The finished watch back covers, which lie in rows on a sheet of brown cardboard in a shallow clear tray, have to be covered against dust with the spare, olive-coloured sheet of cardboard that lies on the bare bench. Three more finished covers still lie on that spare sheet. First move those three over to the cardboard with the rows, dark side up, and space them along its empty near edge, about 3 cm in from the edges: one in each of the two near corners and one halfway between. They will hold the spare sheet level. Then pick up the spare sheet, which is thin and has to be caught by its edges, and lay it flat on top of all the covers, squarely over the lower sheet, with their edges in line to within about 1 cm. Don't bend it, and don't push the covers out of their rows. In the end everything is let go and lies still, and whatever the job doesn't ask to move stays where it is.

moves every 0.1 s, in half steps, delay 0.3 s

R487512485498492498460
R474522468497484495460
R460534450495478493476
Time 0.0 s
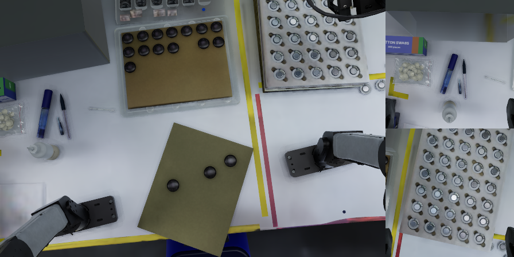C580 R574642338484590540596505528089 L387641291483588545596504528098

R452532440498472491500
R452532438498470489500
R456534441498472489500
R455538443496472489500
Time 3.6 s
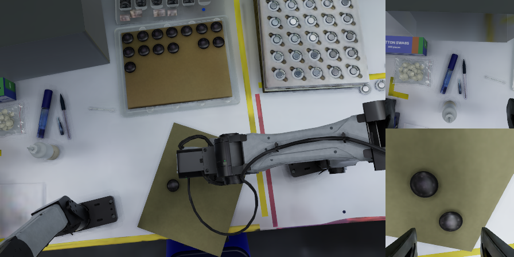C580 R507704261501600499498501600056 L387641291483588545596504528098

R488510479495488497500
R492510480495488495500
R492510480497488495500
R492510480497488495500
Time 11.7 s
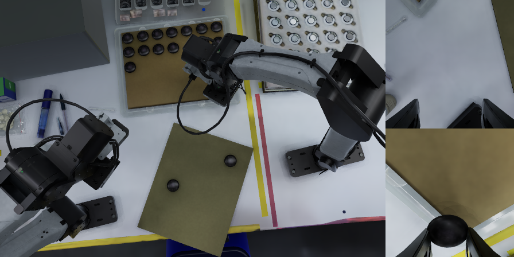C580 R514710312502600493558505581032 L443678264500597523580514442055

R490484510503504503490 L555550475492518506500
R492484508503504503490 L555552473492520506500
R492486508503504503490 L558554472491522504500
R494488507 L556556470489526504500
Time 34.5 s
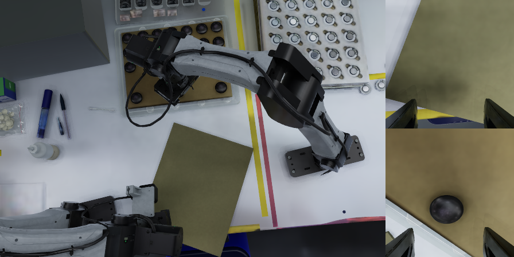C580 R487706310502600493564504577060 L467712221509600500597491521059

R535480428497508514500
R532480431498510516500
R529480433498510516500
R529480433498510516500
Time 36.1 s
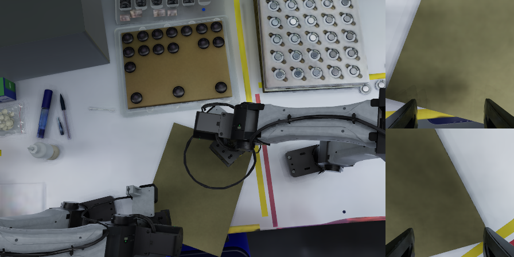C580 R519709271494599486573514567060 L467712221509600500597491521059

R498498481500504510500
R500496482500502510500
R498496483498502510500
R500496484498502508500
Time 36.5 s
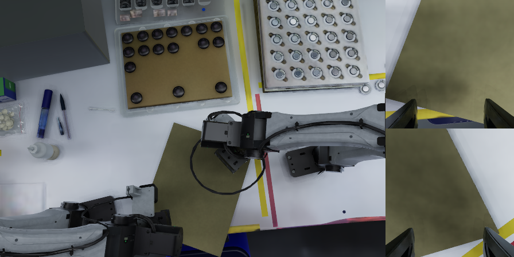C580 R521711268492599485574516565060 L467712221509600500597491521059

R499496485498502508500
R496492489500502508500
R495490493500502508500
R493488494500500508500
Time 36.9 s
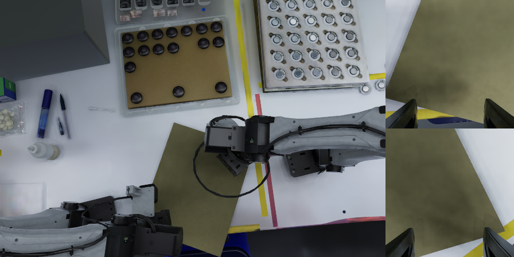C580 R522712266491598485575517564060 L467712221509600500597491521059

R495488495501500506500
R495488495501500506500
R495488495501500506500
R495490497
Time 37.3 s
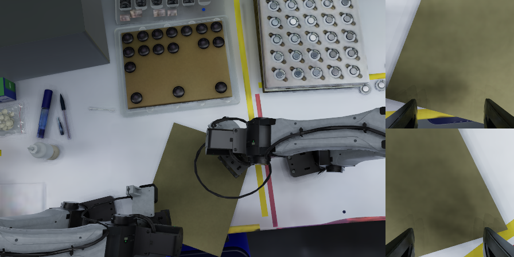C580 R522712265490598485575517563060 L467712221509600500597491521059

R498494500
hold
hold
hold
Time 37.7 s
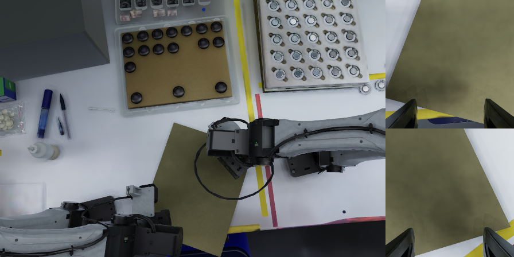C580 R522711265488598485575519563060 L467712221509600500597491521059

R500510500 L500508500
R500518500 L500516500
R500524500 L500522500
R498526500 L502524500
R496526499 L502522498
R496524499 L502520498
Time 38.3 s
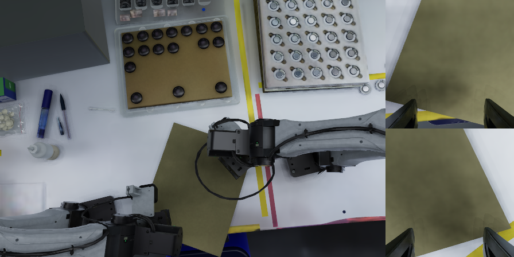C580 R522712265487598485575519563060 L467713221510600500597490521059

R496520499 L502516498
R496516501 L502516500
R498514500 L500512502
R500512498 L500510502
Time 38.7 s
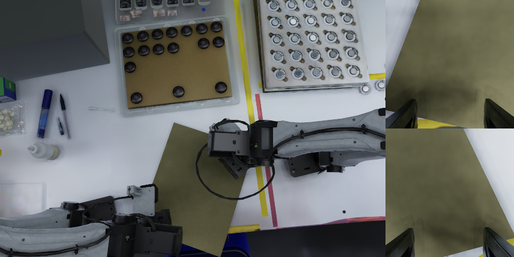C580 R522715265487598485575520563060 L467715221510599500597490521059

R506512493 L496508507
R510510490498502498500 L491508512
R514508483498504498500 L485508519
R519508478498508498500 L482506527
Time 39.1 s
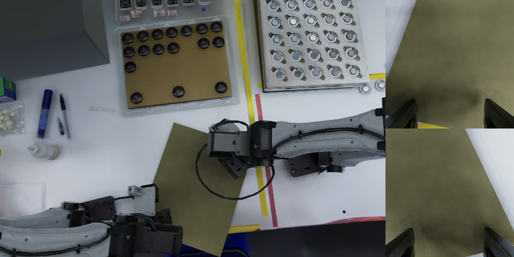C580 R522716264486598485575520563060 L467716221511599500597489521059

R519508480499506496500 L482508527503502505500
R518508482497508495500 L482508525505504507500
R518508486497508493500 L482508525505504507500
R520508484497508493500 L479508528505504507500
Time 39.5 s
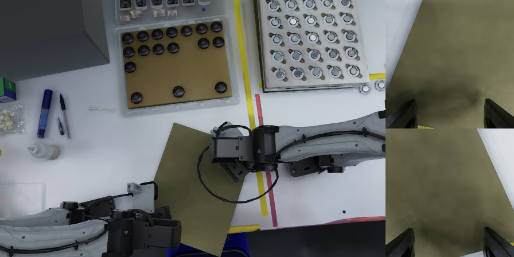C580 R522716262484598486575521563060 L466716223512599498597489522059

R517508487499506494500 L480508524505502507500
R519508488499506494500 L478508524505504507500
R520508486499506494500 L478508524505504507500
R520508486499506494500 L477508528505502507500
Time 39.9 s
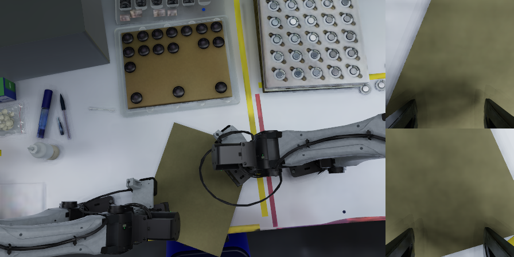C580 R523716260484598486577521561060 L466716226512599498597489521059

R517508489497504493500 L479508522505502507500
R513508495497504495500 L480508516505502507500
R513508497499502496500 L481508512505502507500
R513508497 L481508510505500507500
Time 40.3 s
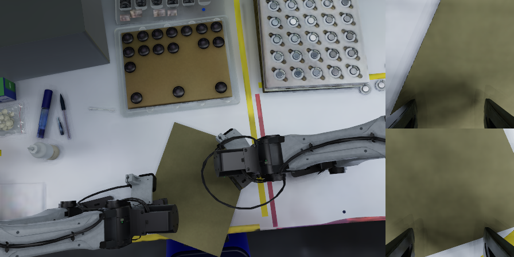C580 R524716258484598487578521559060 L465716228512599498597488520059

R513508497499502494500 L481508510505500507500
R513508499499502494500 L483508511505500507500
R513508499499500494500 L484508509504500509500
R513508499499500494500 L484508509504500509500
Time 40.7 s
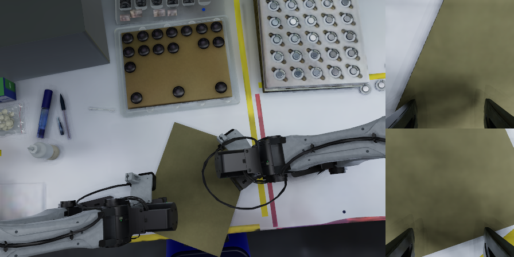C580 R525716258483598487578521558060 L465716228513599498597488519059

R513508499499500494500 L484508507505500507500
R510508500499500494500 L486508507503498507500
R510508500 L487508505503498507500
R510506500 L487508505503500507500
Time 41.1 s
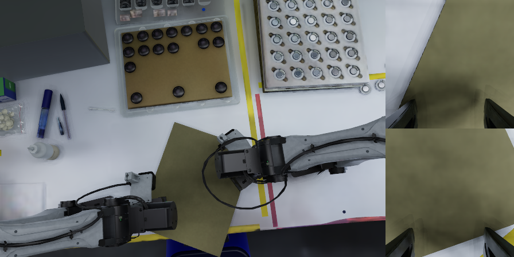C580 R525716258483598487578522558060 L465716229512599498598488519059

R510506500 L487506503503500507500
R510506500 L489506504503500507500
R510506500 L489506504503500507500
R510506500 L489506504503500507500
R510506500 L489506504503500507500
R511506498 L489506504503500507500
R510506500 L489506504503500507500
R510506500 L489506504503500507500
R510506500 L489506504503500507500
R510494500499490494500 L487490501503500507500
R510480500499480494500 L488474499503500507500
R510474512499468494500 L488472479503500505500
R504468528501460496500 L504466456
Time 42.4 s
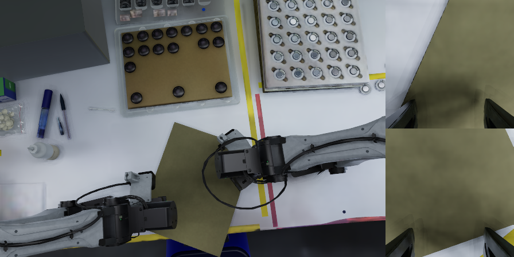C580 R525716258483598486578521558060 L465716229512599498598489519059

R484468546501456504500 L527466436496502489500
R476472554500450508500 L538468431493496484500
R475480556500448510500 L545470428494492482500
R476484552502448511500 L545474426492492482500
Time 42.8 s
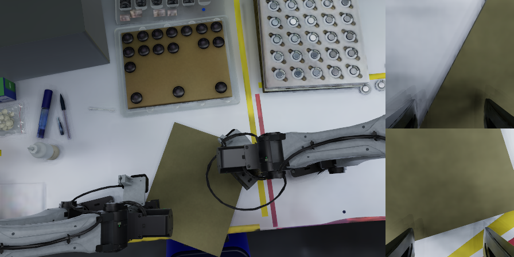C580 R528715261492598483569517570060 L457716225501600503599498514059

R475492537502458511500 L545484438491490484500
R472498524502468511500 L542494452489488483500
R472502514502478511500 L545498465489490483500
R468502513503488513500 L543498471488492481500
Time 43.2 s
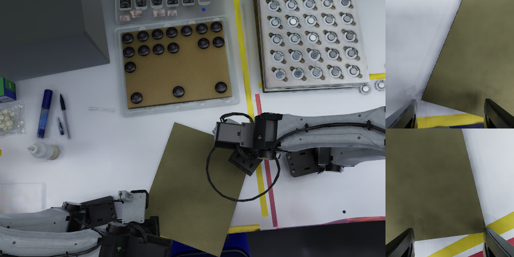C580 R528715268496598481557518580060 L457715218501600504599498512059

R466500513503492515500 L539500474489494483500
R471504512503496513500 L534502475489496485500
R475504511502496511500 L534502475489498485500
R477508511502498511500 L534504475489498485500
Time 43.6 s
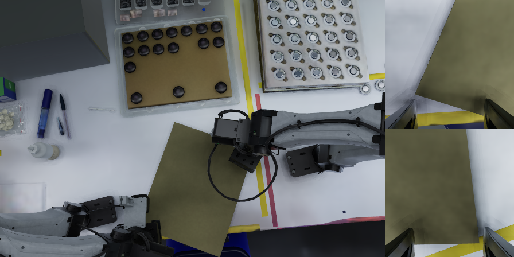C580 R528717268498598480550518585060 L459717216503600504599497516059

R477508509502498511500 L532504476489498487500
R476510507502498511500 L533506479489498487500
R475510503502498511500 L535506483489498487500
R474510498502498511500 L536504486489498485500
R477510495502502511500 L535504491489498485500
R478510489502504511500 L531504499491500486500
R484510482502508511500 L527506506493500486500
R487508477498510510500 L524504513495500485500
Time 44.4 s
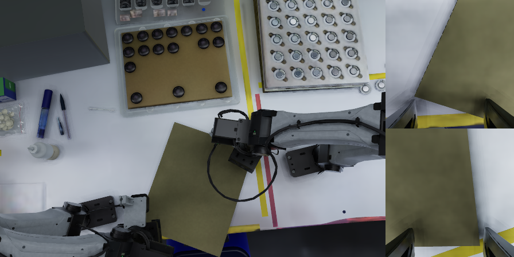C580 R528717268498598481551517584060 L459717216502600503598497517059

R489508477494508509500 L522504511499502485500
R492508474490508506500 L519504515501502486500
R496506470488508506500 L517506516503502488500
R499508467488508506500 L514506520503502488500
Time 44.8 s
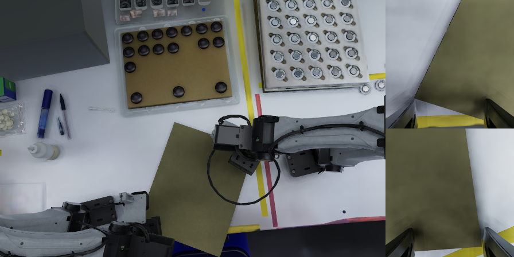C580 R527717268495599487554514583060 L459717217504600498598497519059

R502508466487508503500 L511506523504502491500
R504508464487510503500 L509506525506502491500
R506508464485508501500 L511506525508502492500
R505508466484506500500 L510506521508502492500
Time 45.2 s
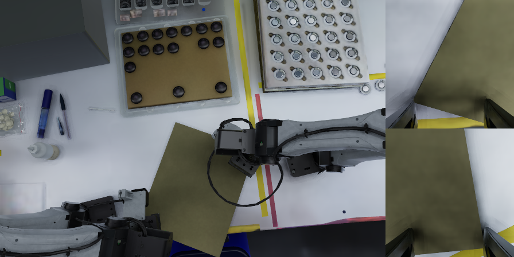C580 R527717267492599489556514582060 L459717218505600496598495519059

R505508470484504500500 L510506519508502492500
R504508472484502498500 L511506517508502494500
R504508472484500498500 L511508515508502494500
R504508472484500498500 L513508513508502494500
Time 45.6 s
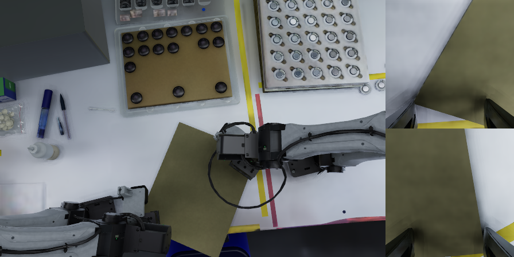C580 R528717266491599490559514580060 L459717220506600496598495519059

R504508472484500498500 L511508513508500494500
R504508472484498498500 L513506513508500494500
R504508472484498498500 L513506513508500494500
R504508472484498498500 L511508513508500494500
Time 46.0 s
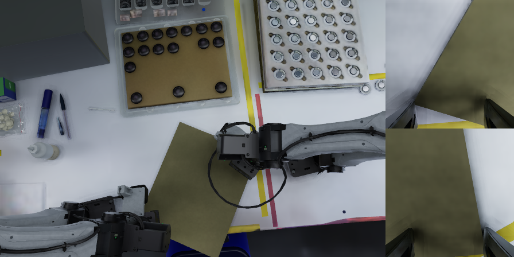C580 R528717266490599490559514579060 L459717220506600495598494518059

R504508472484498498500 L513506513508500494500
R502508472484498498500 L513506513508500494500
R502508472484498498500 L511506513508500494500
R502508472484498498500 L513506513508500494500
R502504484484498498500 L500504500508500494500
R501500496484496498500 L489500485508500494500
R500500500484496500500 L487500475508500494500
R498500500486496499500 L487500468
R498500500492496500500 L503502468498494502500
R498500500496496499500 L520502468491492502500
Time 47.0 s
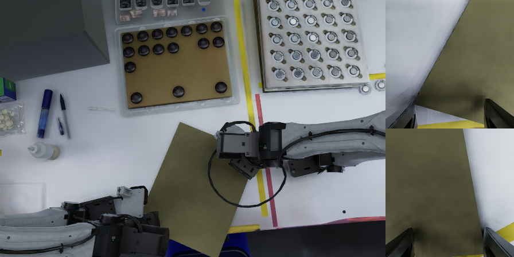C580 R528717266490599486560517578060 L458717220510600501598490515059

L537500465487494501500
R498502500 L551500462486496499500
R494502499 L562498463483496494500
R493504496 L571498465482496488500
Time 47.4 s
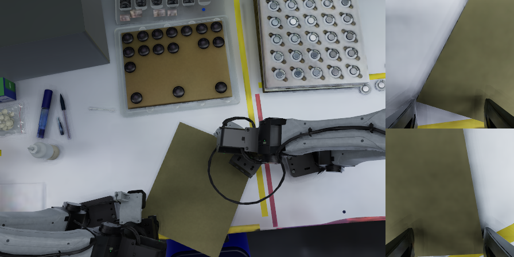C580 R528717266490598484559519579060 L458717219505600507599494516059

R489504493 L574498470480498481500
R485504493 L576498474479498475500
R487504485498500502500 L569498483481498475500
R490504479498504502500 L568496491483500474500
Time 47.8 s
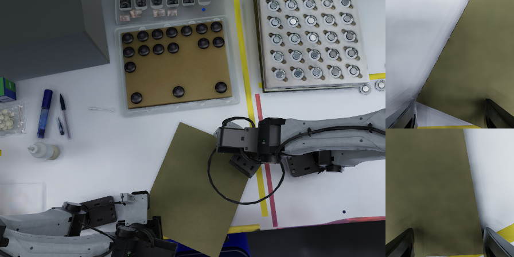C580 R528717266492598484559518579060 L459718219497600508599502517059

R496502470495508503500 L562496498486498472500
R500502463491514504500 L556498506490498473500
R507502452489518504500 L547498519494498472500
R508502444487522505500 L538498531497496475500
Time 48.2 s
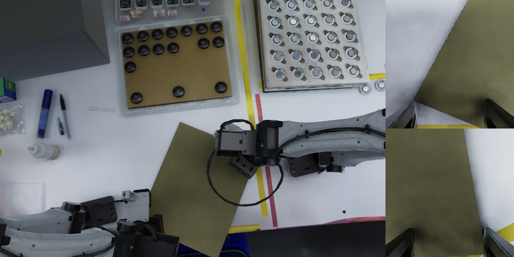C580 R528717266493599488560514579060 L459717220496600502599503517059

R509502441487526505500 L532498542501498476500
R507502440485530505500 L526498547504500480500
R507502440485532503500 L522498550506504483500
R500500500500500500500 L500500500500500500500
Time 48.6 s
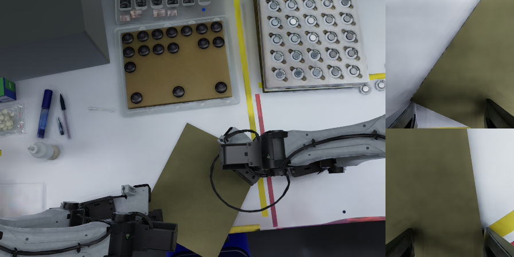C580 R530717261491599490565514575061 L459718222501600497598500520059

R500500500500500500500 L500500500
R495500515 L507500477
R493500511 L508500475
R493500511 L507500479
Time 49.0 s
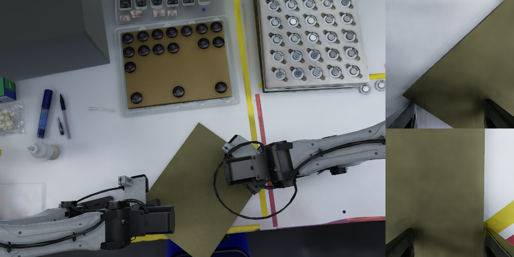C580 R531717257491599487567516572061 L459718226502600497597499523059

R493500511 L507500479492496498500
R493500511 L507500479490498498500
R493500511 L507500479490498498500
R493500511 L507500479490498498500
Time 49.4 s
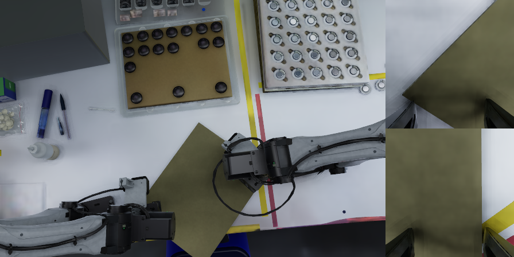C580 R531717257491599487567516572061 L459718226501600501598499521059

R493500511 L505500485492498498500
R495500511 L501500494494498499500
R493500511 L500500500494500499500
R493500511 L500500498494500499500
R493500511 L501500496
R493500511 L501500494
R493500511 L502500492
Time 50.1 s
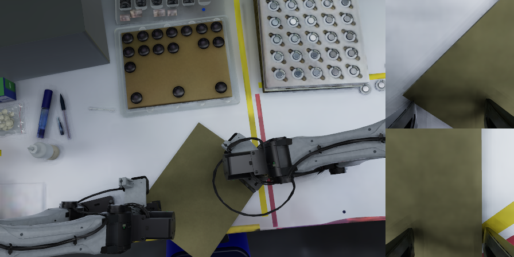C580 R531717257491599487567516572061 L459718227501600500598499522059

R493500511 L502500492
R493500511 L502500492
R493500511 L502500492
R493500511 L501500494
R493500511 L501500494
R495500511 L501500494
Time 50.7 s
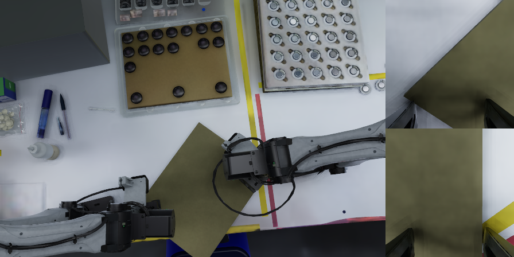C580 R531717257491599487567516572061 L459718227501600500598499521059

R493500511 L501500494
R493500511 L501500494
R493500511 L501500494
R493500511 L501500494
R493500511 L501500496
R493500511 L501500496
R493500511 L501500496
R493500511 L503500497
R493500511 L503500497
R493500511 L501500496
R493500511 L501500496
R493500511 L503500497
R496500507 L503500497
R499500504502500500500 L501500496
R500500500 L501500496
L503500497
L503500497
R499500504 L503500497
R499500504 L503500497
